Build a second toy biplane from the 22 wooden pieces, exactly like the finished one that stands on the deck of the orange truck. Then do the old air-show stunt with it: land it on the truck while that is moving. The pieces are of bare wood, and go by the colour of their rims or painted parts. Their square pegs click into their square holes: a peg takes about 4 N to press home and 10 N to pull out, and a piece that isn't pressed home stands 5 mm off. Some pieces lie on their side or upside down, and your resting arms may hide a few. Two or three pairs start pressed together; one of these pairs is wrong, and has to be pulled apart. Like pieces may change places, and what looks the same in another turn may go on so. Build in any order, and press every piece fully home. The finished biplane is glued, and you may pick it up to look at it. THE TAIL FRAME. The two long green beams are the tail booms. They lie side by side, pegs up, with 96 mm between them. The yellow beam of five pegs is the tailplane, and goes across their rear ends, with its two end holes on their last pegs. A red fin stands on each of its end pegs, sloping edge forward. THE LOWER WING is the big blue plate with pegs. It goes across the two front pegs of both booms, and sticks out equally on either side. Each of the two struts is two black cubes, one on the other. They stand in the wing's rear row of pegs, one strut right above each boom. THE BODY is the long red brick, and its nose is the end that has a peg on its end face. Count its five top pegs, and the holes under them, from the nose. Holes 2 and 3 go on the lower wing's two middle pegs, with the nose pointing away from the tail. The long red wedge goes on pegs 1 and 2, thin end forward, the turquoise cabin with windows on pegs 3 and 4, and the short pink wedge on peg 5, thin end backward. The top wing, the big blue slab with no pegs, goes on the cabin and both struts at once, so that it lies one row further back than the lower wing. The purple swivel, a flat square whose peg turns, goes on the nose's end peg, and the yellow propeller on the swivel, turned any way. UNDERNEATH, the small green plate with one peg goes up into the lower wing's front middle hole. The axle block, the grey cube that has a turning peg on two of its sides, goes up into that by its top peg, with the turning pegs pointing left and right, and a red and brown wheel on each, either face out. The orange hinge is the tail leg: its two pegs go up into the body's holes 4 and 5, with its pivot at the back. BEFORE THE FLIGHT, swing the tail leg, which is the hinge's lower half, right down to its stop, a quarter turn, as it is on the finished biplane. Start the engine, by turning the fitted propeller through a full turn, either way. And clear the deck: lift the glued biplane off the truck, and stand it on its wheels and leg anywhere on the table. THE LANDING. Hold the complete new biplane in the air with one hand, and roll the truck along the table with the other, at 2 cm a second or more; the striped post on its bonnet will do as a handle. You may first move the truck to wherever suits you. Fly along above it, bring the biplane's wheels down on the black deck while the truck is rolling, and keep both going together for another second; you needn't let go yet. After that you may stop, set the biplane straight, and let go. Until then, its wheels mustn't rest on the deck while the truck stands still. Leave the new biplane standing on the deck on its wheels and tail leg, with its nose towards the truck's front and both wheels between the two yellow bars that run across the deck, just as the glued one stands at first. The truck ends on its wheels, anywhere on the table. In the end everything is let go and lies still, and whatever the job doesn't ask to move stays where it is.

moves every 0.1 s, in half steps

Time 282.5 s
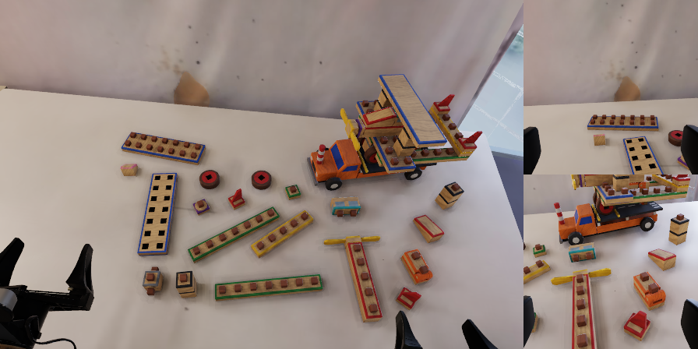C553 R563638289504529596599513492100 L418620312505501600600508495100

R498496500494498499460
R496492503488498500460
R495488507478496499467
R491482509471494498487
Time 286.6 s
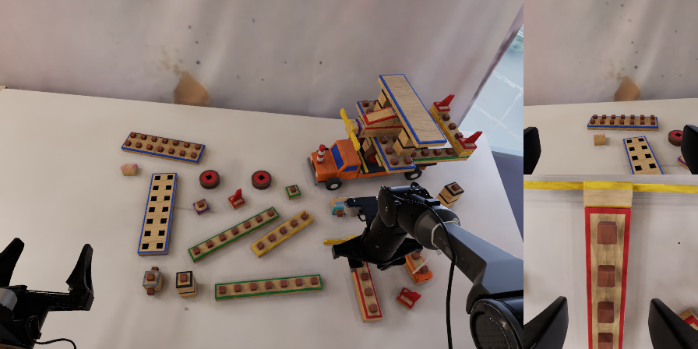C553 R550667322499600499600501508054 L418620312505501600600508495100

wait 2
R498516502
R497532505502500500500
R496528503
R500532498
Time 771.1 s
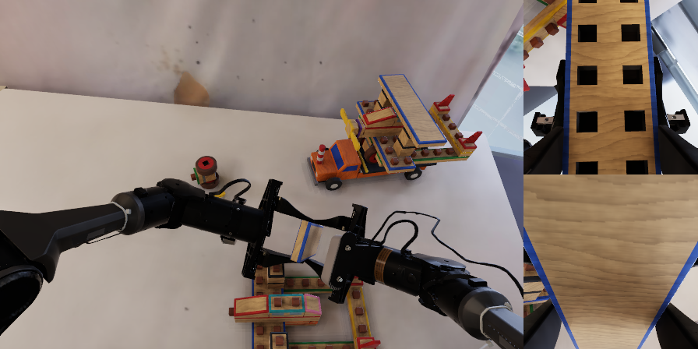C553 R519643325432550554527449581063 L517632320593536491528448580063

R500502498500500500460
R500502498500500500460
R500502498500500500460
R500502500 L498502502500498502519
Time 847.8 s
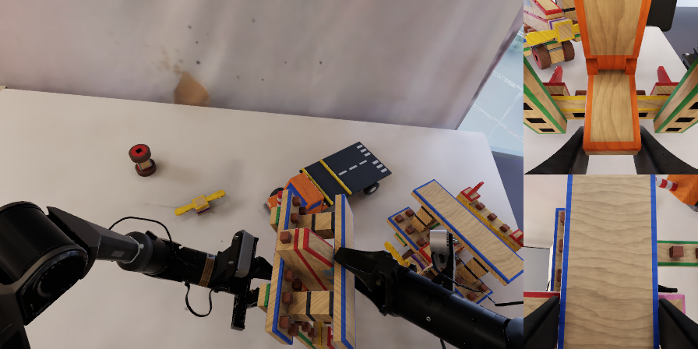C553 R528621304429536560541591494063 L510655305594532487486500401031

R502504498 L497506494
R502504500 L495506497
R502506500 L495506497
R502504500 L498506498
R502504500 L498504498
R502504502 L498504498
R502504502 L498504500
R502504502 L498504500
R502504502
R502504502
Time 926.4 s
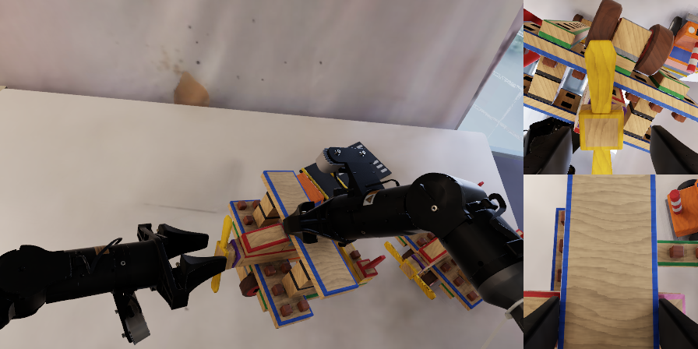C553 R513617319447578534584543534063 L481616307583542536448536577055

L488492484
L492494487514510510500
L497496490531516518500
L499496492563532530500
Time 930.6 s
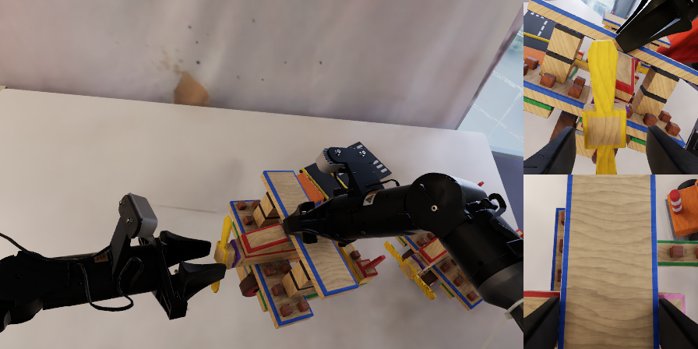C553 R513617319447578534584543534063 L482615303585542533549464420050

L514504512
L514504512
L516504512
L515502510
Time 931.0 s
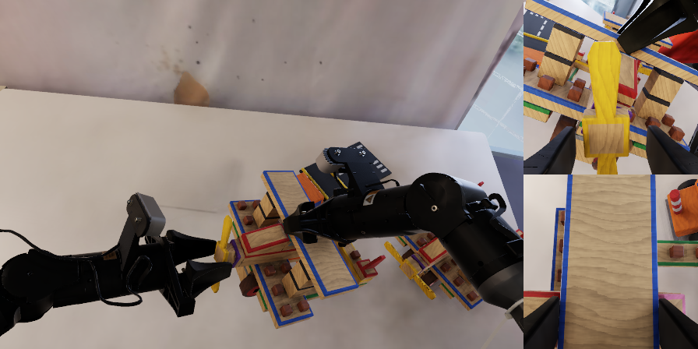C553 R513617319447578534584543534063 L484617304585542533549464421050

L511500509
L507498507
L505498505
L505496505
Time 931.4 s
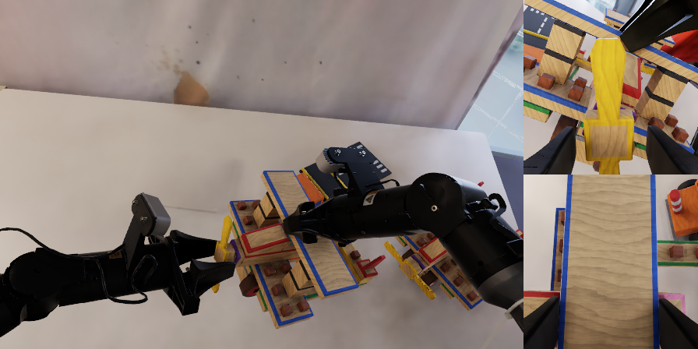C553 R513617319447578534584543534063 L484617305584543533549464421050

L505498505
L503498506
hold
hold
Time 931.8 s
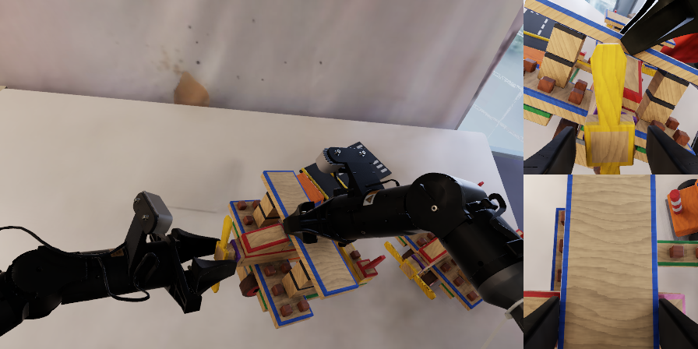C553 R513617319447578534584543534063 L485617305584543533549464421050

hold
L500500500500500500460
L500500500500500498460
L500500500500500500465
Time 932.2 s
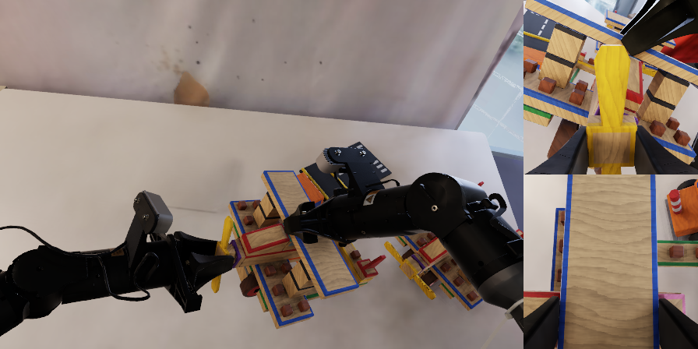C553 R514617319447578534584543534063 L485617306584543533549464421030

L500500500500500500470
L500500498500500498470
L500500498500500500470
hold
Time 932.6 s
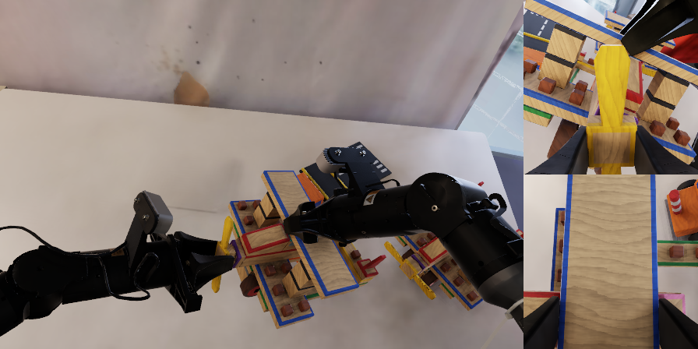C553 R514617319447578534584543534063 L485617306584543533549464421030

hold
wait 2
L500500500483492492490
L500500500468484486490
L500500500438470474490
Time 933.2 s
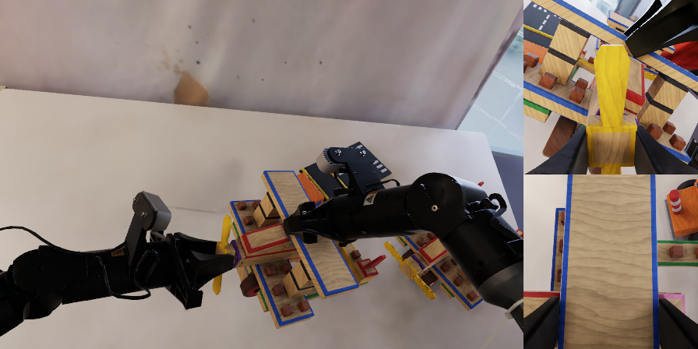C553 R514617319447578534584543534063 L485617306584543533552454428030

L500500500414458463490
L500500500400452459490
L500500500395448456490
L500500500393448456490
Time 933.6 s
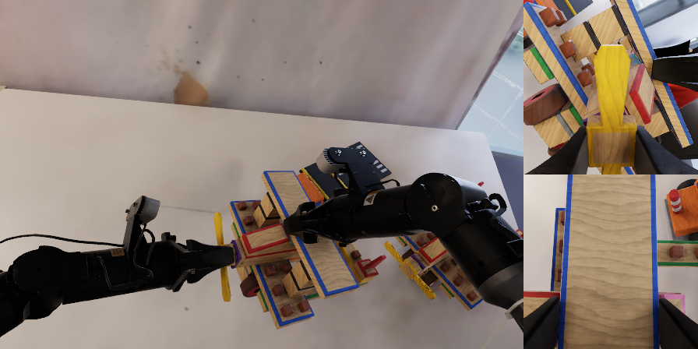C553 R514617319447578534584543534063 L485617306584542533551416479030

L500500500395448456490
L498500500395448458490
L498500500395450458490
L498500500395450458490
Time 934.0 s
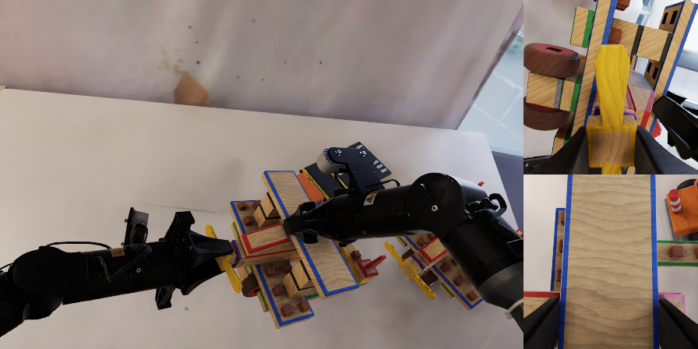C553 R514617319447578534584543534063 L485617306584542534526414544030

L498500500395450458490
L498500500395450458490
L498500500395450458490
L500500500395450458490
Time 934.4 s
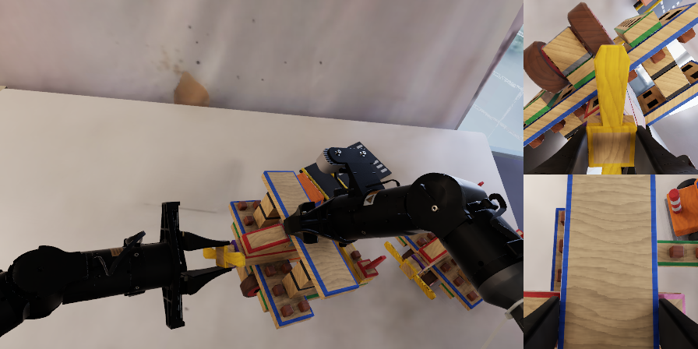C553 R514617319447578534584543533063 L485617306584542534489452587030

L500500500395450458490
L500500500395450458490
L498500500395450458490
L498500500413458466490
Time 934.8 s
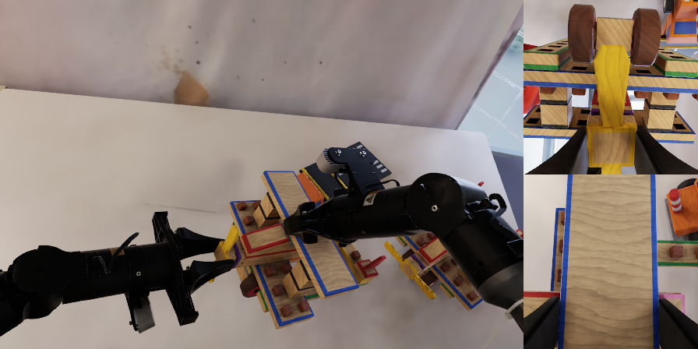C553 R514617319447578534584543533063 L485617306584543534457511590031

L500500500429466471490
L500500500457482484490
L500500500479492493490
L500500500492498497490
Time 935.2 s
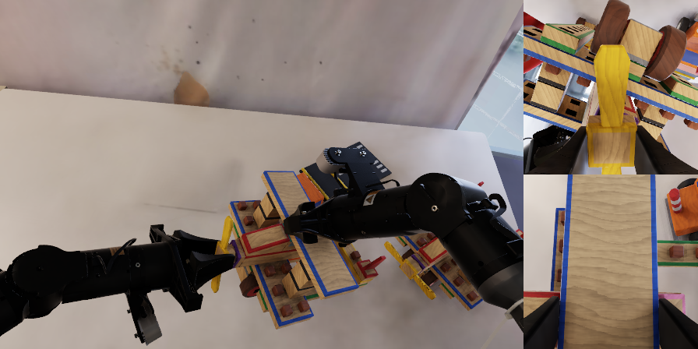C553 R514617319447578533584543533063 L485617306584543534450535579030

hold
hold
hold
R509482505505504503490 L500500500500500500520
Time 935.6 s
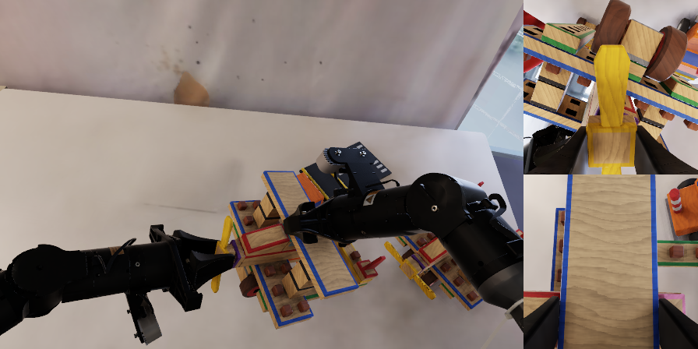C553 R514617319447578533584543533063 L485617306584543534450536579031

R519466509509508505490 L500500500500500502520
R534446513515512506490 L485492496504502501517
R549428518521518507490 L471484492508504503500
R547434516521516505490 L468482488510504503500
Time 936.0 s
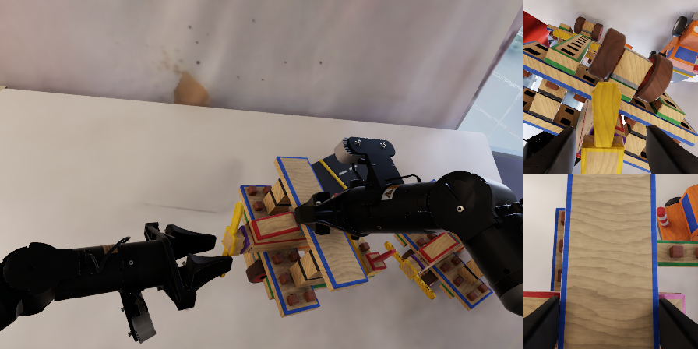C553 R518612320447575540585543531063 L483616307584543534450535579049

R550434511521518505490 L474486487513508506500
R556434509521518505490 L479488491517510510500
R564428507523522505490 L481488493522512513500
R545446506519516504490 L487490494517510510500
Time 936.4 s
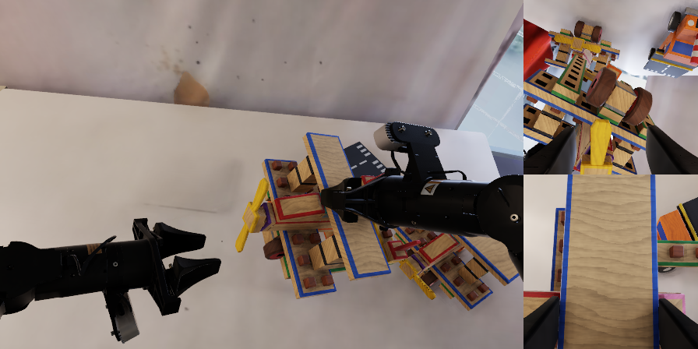C553 R527601322451568555587542526063 L479614305583544533452527584049

R552458495516518502490 L492494497520510511500
R565468485514524500490 L494494501524512513500
R578470479514528500490 L497494505526514517500
R581492471510530501490 L499494506531518518500
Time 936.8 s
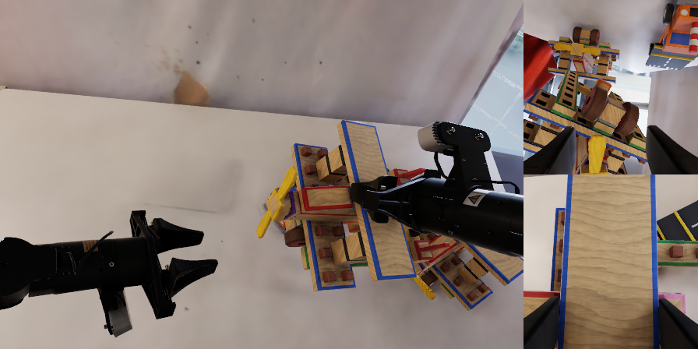C553 R537596319458563565589540519063 L478612305583545533457515589049

R578512465504532499490 L501498510531520520500
R560522470502526500490 L501500508529518518500
R550526469500524502490 L504502512529520520500
R550528469500524500490 L506504513533522522500
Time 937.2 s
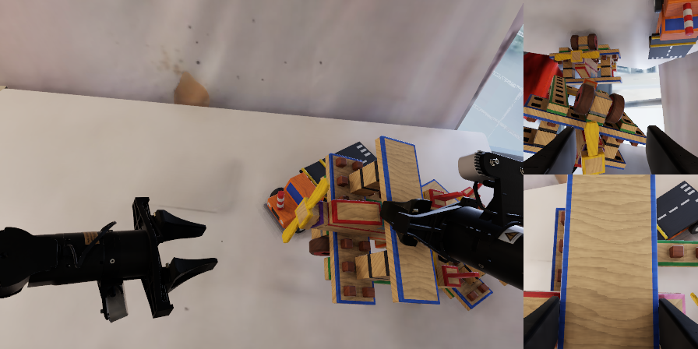C553 R545599313466563570591540508063 L479611306582547532464499593049

R538518481500518500490 L508504517536526523500
R521508493502510500490 L509504519538526525500
R510500503 L509504519538528525500
R509496507 L509504519540528525500
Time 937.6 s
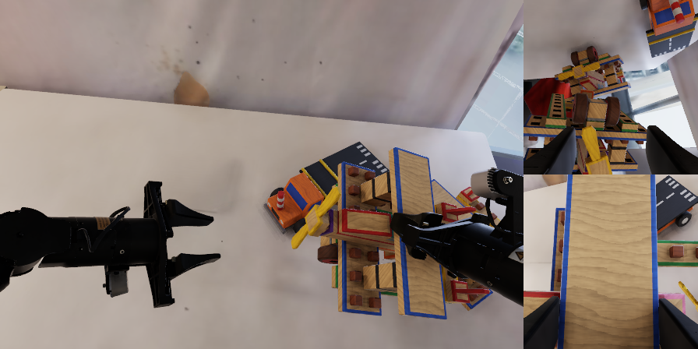C553 R549601310470563571591541503063 L480611310580552529478480595049

R509496507 L511506519538530525500
R509496507 L512504516540530525500
R507496507 L512506516538530525500
R505496505 L512508516538530525500
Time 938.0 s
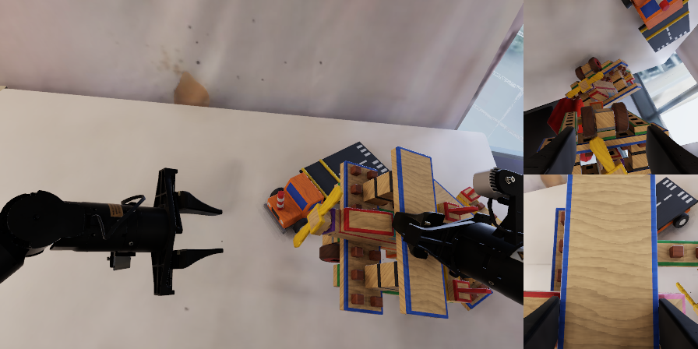C553 R550601310471563572592540502063 L482612313578556528496460592049

R503498506 L511508519537530523500
R503498504 L511508519537532523500
L511508521537532523500
L513508520537532523500
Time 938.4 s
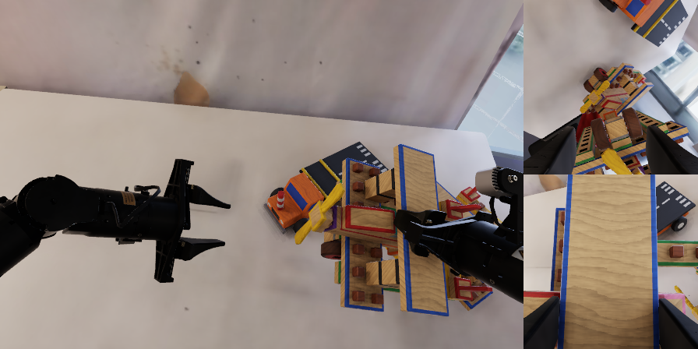C553 R550601310471562573592540502063 L484612317575561526518443580049

L513508520537534523500
L513508518538534525500
L511508519538534525500
L511510521537534523500
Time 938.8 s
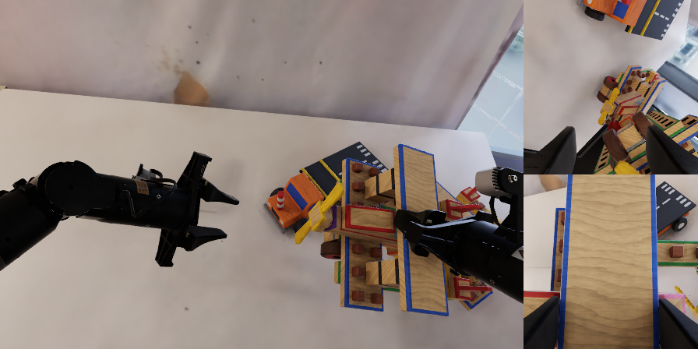C553 R550601310471562573592540502063 L485613321572565525538433564049

L511510521537534523500
L511510521537536523500
L511510521536536523500
L511510523536536523500
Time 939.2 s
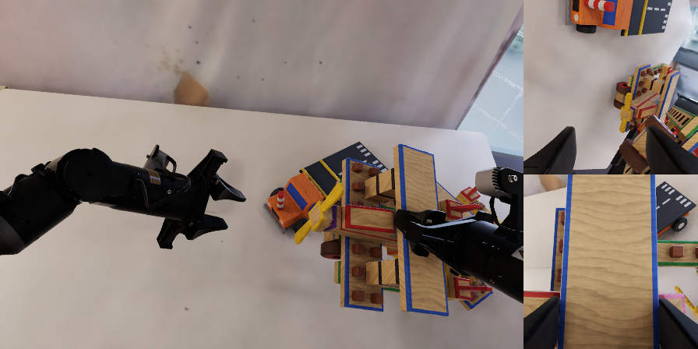C553 R550601310471562573592540502063 L487615325569568524556429543049

L513512522536536523500
L513512522536536523500
L511512523536536523500
L511512523536536523500
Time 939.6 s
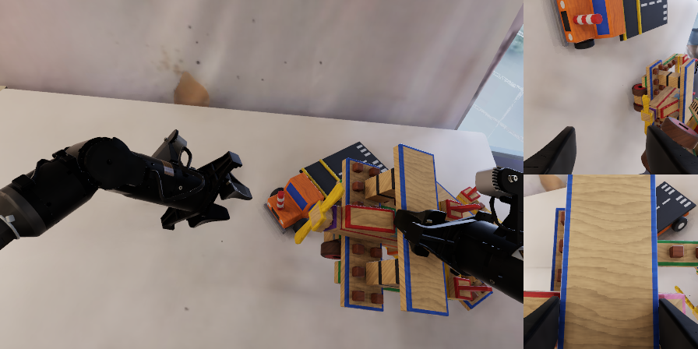C553 R550601310471562573592540502063 L488617329565572524570431520049

L511512523536538523500
L511512523533538522500
L511512523533538522500
L511512523533538522500
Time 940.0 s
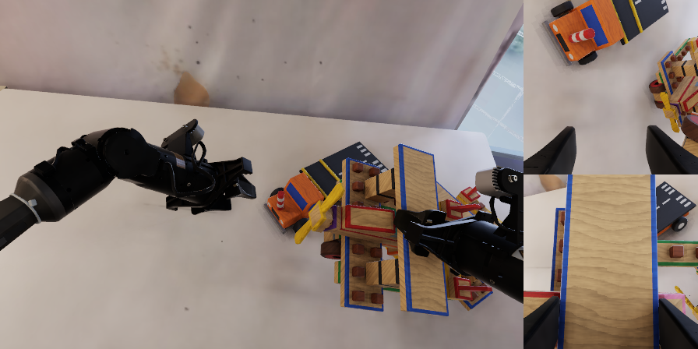C553 R550601310471562573592540502063 L490619333561576523578438495049

L511512523534538524500
L511512525534540524500
L511514525534540524500
L511514525532540524500
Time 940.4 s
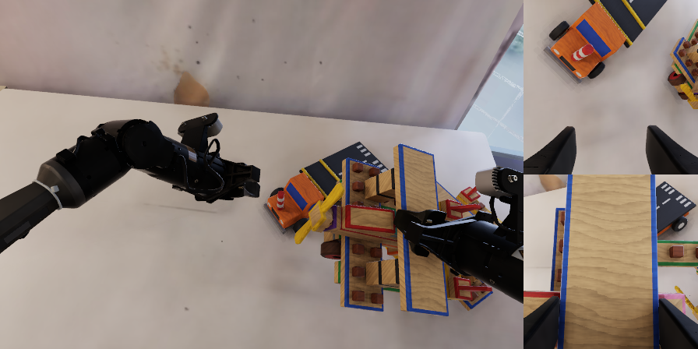C553 R550601310471562573592540502063 L491621337557579523581450470049

L513514522531540522500
L513514522531540522500
L511514525531540522500
L511516525532540524500
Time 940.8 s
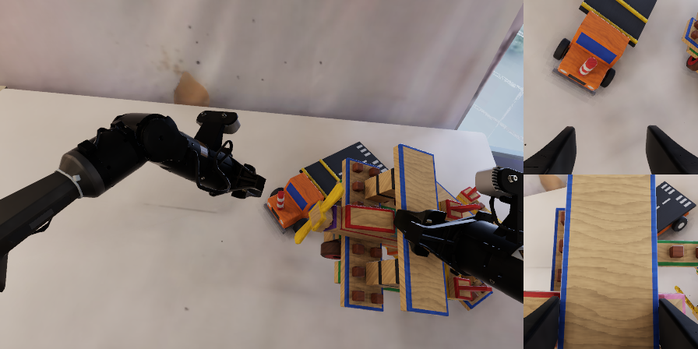C553 R550601310471562573592540502063 L492624341553582524578465448049

L514516526530540524500
L514518526530540524500
L516522528529540522500
L518524528529542522500
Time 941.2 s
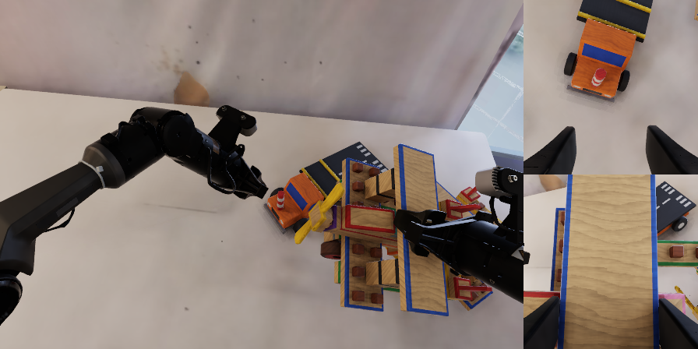C553 R550601310471562573592540502063 L494628346547585524568482429049

L525534533529542522500
L529542538529542522500
L535550534522530515500
L536548527515518508500
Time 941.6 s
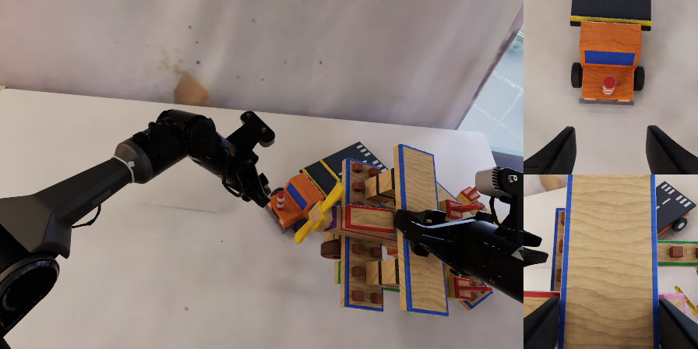C553 R550601310471562573592540502063 L497636351543587524554497416049

L533540520510508501500
L530530516510506499500
L524516513510504499500
L521514509508504499500
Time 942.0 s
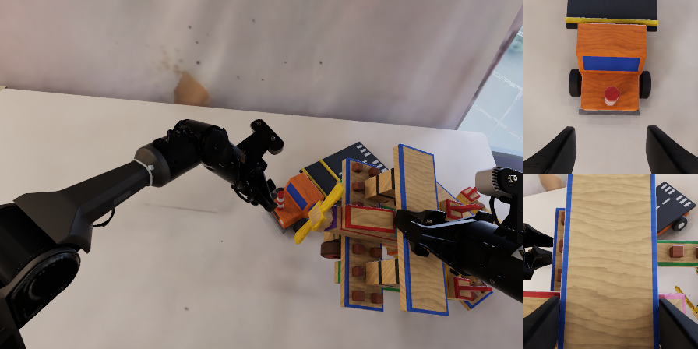C553 R550601310471562573592540502063 L500642353543587525553498415049

L519512507506504499500
L517512508506504499500
L517510508506504497500
L519508507508504497500
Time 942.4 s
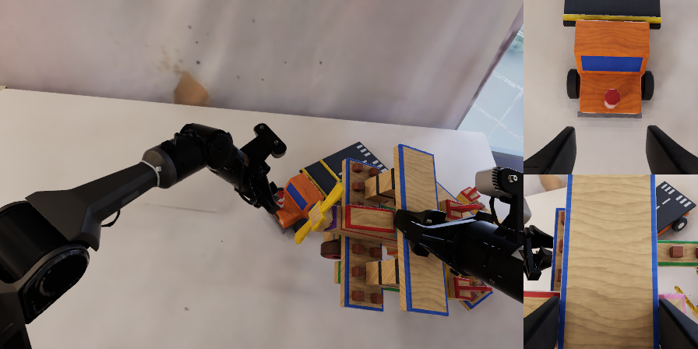C553 R550601310471562573592540502063 L501645354542587524553498415049

L519508507508504497500
L519506507506502497500
L517502504506502497500
L514498502506502497500
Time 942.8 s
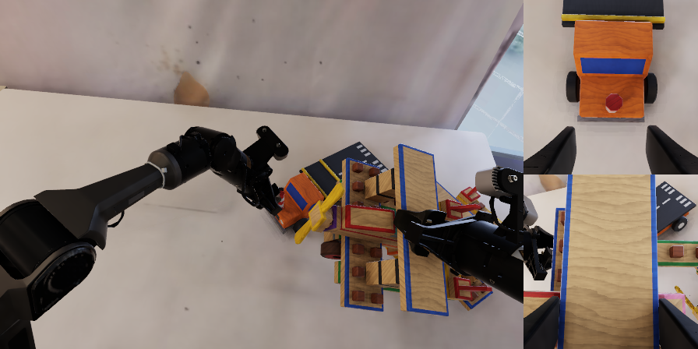C553 R550601310471562573592540502063 L502648355542587525553499415049

L512494502506504497500
L512494500506504497500
L510494501506502497500
L510492501506502497500
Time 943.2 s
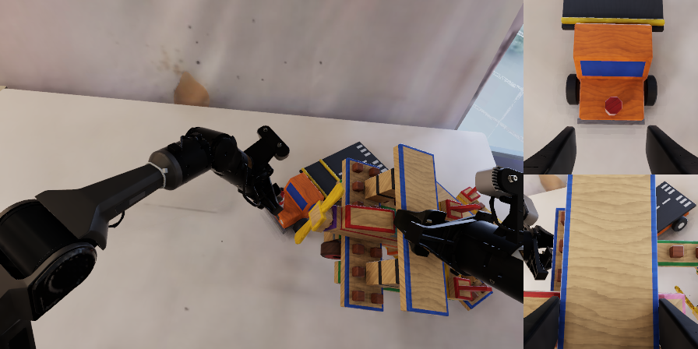C553 R550601310471562573592540502063 L503647355542587525552499415049

L508494501
L504496499
hold
hold
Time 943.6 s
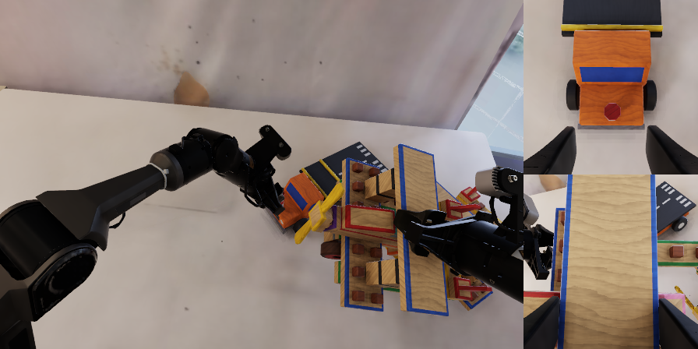C553 R550601310471562573592540502063 L504647355543586527552500414049

hold
hold
hold
hold
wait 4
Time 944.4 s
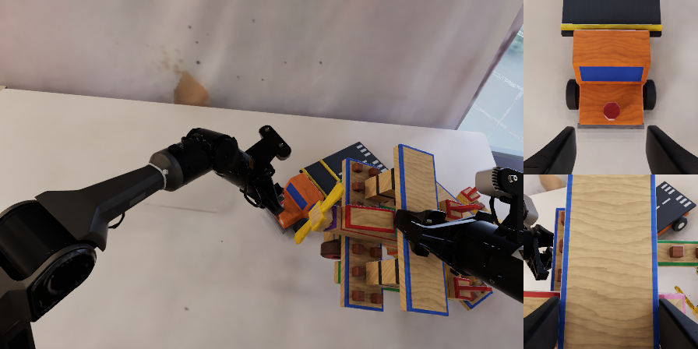C553 R550601310471562573592540502063 L504647355543586527552500414049

L508516503498502500486
L517530508498502500486
L517530508498502500493
L519532509
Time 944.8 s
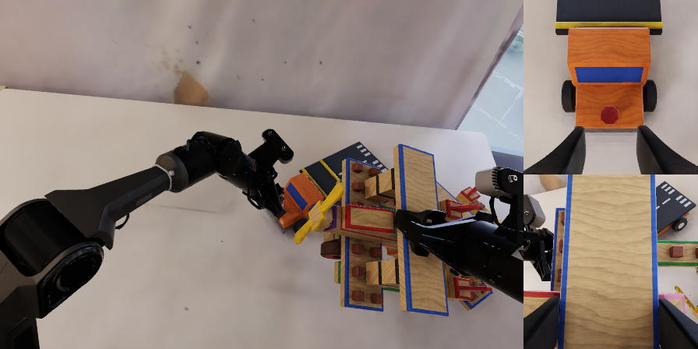C553 R550601310471562573592540502063 L505650355543586526551500414036

L518530512
L518528512
L516524512
L514522510
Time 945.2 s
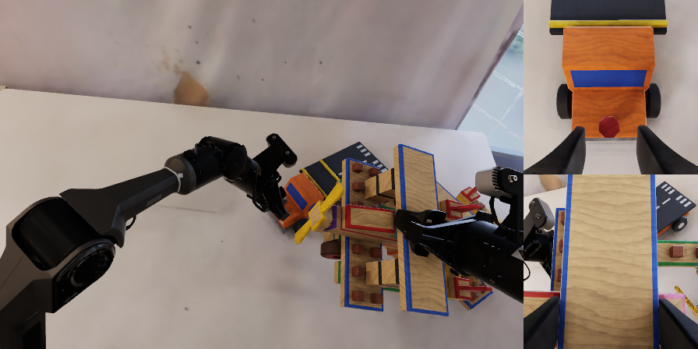C553 R550601310471562573592540502063 L507654356543587525551500414036

L514518510
L513518508
L513518508
L513518508
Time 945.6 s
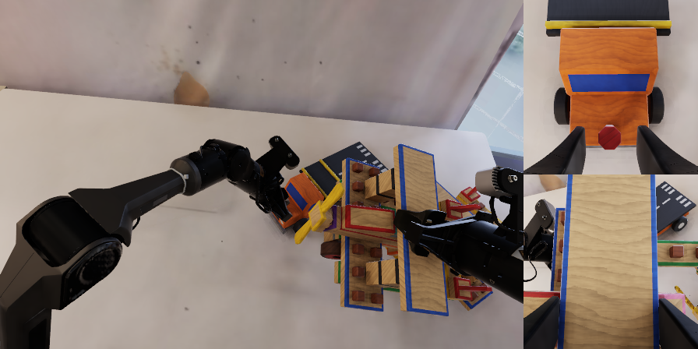C553 R550601310471562573592540502063 L508656357543587525551500414036

L509514507
L507508505
L505504503
L505504503
L505504503
L505504503
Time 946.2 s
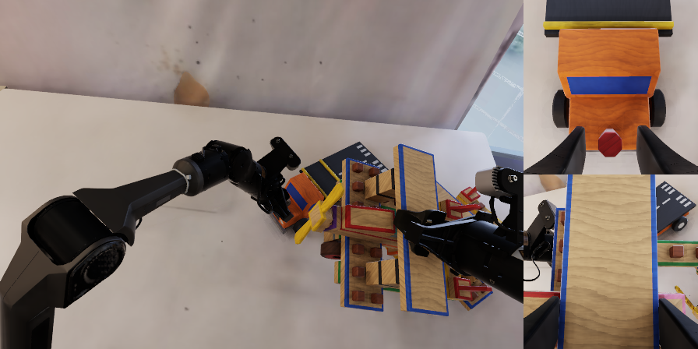C553 R550601310471562573592540502063 L509657358543587525551500414036

L505504503
L502502502
hold
hold
hold
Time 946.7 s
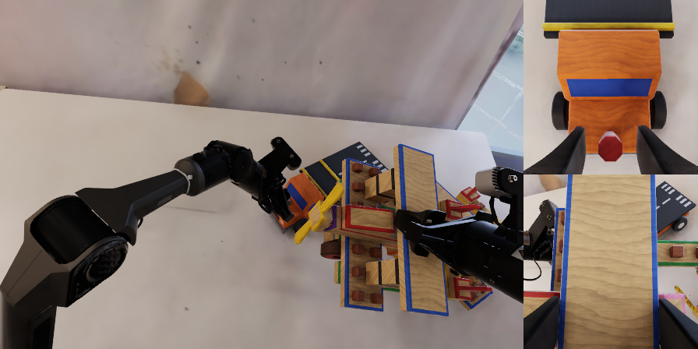C553 R550601310471562573592540502063 L509658358543586525551500414036

L500500500500500500464
L500500500500500500464
L500500500500500500479
L500500498500500500487
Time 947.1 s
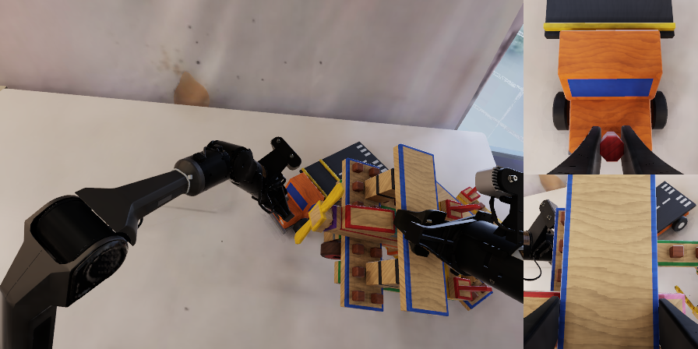C553 R550601310471562573592540502063 L509658358543586525551500414014

L492500497500500500487
L485500496500500500487
L474502489
L468502484
L457502478
